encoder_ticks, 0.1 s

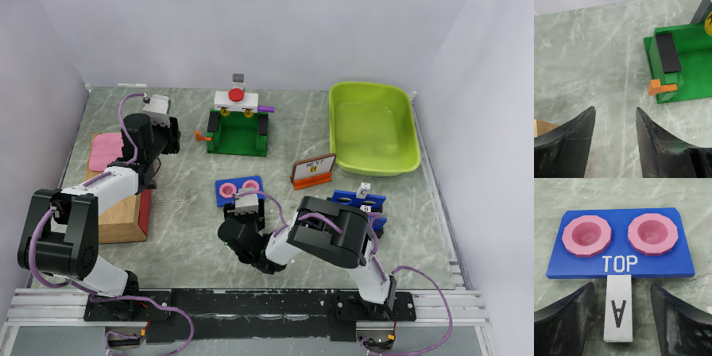R joints 70 121 45 44 57 27, 271 34 19, 95 14 -28, 15 -99 0, 55. L joints -9 87 44 23 2 1, 438 234 149, 92 -18 -35, -19 -98 0, 41. Camera -178 0 946, 51 -3 -86, -1 -100 4
2843,3420,2563,2547,2695,2354,55,1949,3040,2546,2310,2076,2062,41

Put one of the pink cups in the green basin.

2837,3328,2577,2425,2691,2361,55,1949,3040,2546,2310,2076,2062,40
